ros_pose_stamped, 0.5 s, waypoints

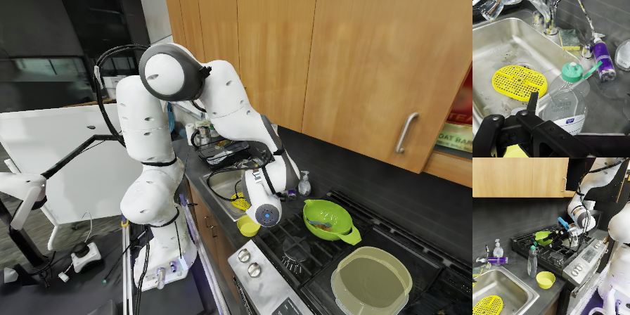R 435 24 208, 54 70 -47, 79 -61 0, 88. Camera 3 -529 763, 40 79 -46, 88 -47 -5
pose: {position: {x: 0.4352, y: 0.0243, z: 0.2080}, orientation: {x: -0.768, y: -0.378, z: -0.465, w: 0.226}}
gripper: {position: 0.0883}

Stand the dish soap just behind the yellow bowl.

pose: {position: {x: 0.4360, y: 0.0256, z: 0.2068}, orientation: {x: -0.768, y: -0.379, z: -0.464, w: 0.226}}
gripper: {position: 0.0884}
